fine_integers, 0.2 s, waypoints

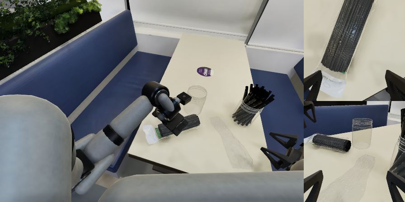R 333 -388 131, 74 67 -8, 67 -74 -1, 89. L 425 -32 135, 25 -28 -93, -77 -64 -1, 89. Base. Camera 64 58 647, 69 -1 -72, -2 -100 0
33307,-38825,13136,-18773,-7174,-17207,8937,42545,-3219,13535,26639,-12434,5249,8930,0,0,0

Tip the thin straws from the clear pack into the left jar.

33291,-38843,13131,-18768,-7179,-17217,8924,42544,-3223,13541,26652,-12432,5268,8930,966,85,77
